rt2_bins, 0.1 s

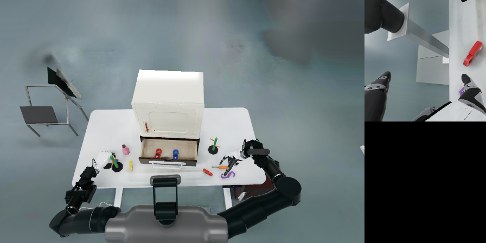R 318 -279 161, -56 47 -68, 80 9 -60, 96, tips 11 83 201, 10 202 207, -5 121 139, -23 127 137, -41 133 146. L 407 373 42, 32 -35 -88, 93 -8 37, 21, tips 4 112 199, 6 163 203, 14 120 137, 31 123 129, 49 129 136. Camera -140 -47 1267, 57 0 -82, 2 -100 1

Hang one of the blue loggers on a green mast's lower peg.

0 128 128 128 128 128 128 0 128 128 128 128 128 128 128 128 128 128 128 128 128 128 128 128 128 128 128 127 128 180 128 128 128 128 128 128 128 128 128 128 128 128 128 128 128
